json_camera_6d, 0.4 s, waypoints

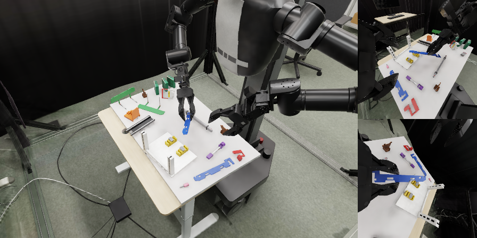R 46 1 1223, 9 100 -3, -97 10 23, 28. L 161 45 1035, -60 43 68, 76 57 31, 88. Camera 964, 0 -72 -70
{"right": {"position": [0.046, 0.001, 1.223], "rotation": [-0.236, -0.003, -0.972, -0.967, 0.097, 0.235], "gripper": 0.028}, "left": {"position": [0.161, 0.045, 1.035], "rotation": [0.250, -0.706, 0.663, 0.762, 0.566, 0.315], "gripper": 0.088}}

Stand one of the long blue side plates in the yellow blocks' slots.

{"right": {"position": [0.059, 0.000, 1.200], "rotation": [-0.492, -0.115, -0.863, -0.871, 0.074, 0.486], "gripper": 0.000}, "left": {"position": [0.153, 0.023, 1.063], "rotation": [0.405, -0.541, 0.737, 0.586, 0.773, 0.245], "gripper": 0.018}}
